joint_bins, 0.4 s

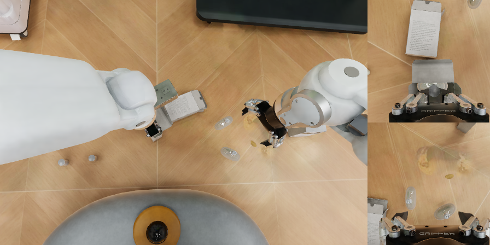R joints -29 44 -35 84 148 6 70, 416 -269 184, 0 0 -100, -87 -49 0, 88. L joints -5 -86 110 -57 -96 29 2, 450 8 98, 7 -13 -99, -88 -47 0, 19. Camera 306 -3 776, 21 -12 -97, -5 -99 11

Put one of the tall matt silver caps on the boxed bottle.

128 128 128 128 128 128 128 222 128 127 129 129 129 128 130 81
